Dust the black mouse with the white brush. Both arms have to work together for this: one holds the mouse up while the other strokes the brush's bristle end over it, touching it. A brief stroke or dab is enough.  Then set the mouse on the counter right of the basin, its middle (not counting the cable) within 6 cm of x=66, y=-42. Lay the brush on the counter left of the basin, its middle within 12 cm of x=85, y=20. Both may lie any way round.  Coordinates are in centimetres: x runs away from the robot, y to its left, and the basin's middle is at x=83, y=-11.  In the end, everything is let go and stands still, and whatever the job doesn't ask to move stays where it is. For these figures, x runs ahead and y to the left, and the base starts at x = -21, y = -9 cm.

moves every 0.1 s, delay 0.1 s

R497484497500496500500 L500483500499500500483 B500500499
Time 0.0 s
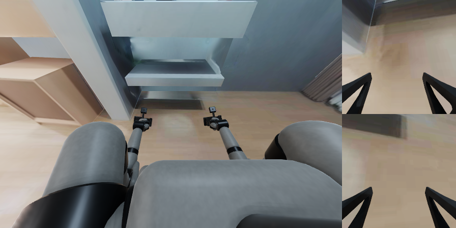C546 R582655385511566574598481502089e574603267 L441656383485565574598520502088e454603265

R495465496500493501500 L501466500499500499483
R494449495500490501500 L501447502500500498491
R493446492499489500500 L499443500
R494443492500488499500 L500441501499501499500
R494444491499488500500 L501441501
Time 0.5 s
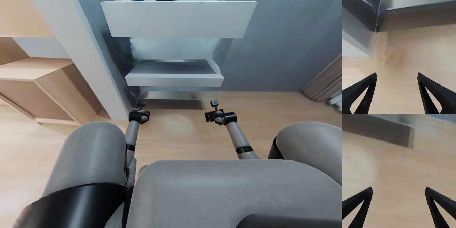C546 R578638382500567574598484514089e581602264 L441639382486567573598519502071e451602265

R495444491499488500500 L501440501499501499500e498492516
R494439494500488500500 L502441501499501498500e499490519
R493438494500488499500 L503440502500500498500
R492439493500488499500 L504439501500501498500
R492440492500488500500 L505438501499501497500
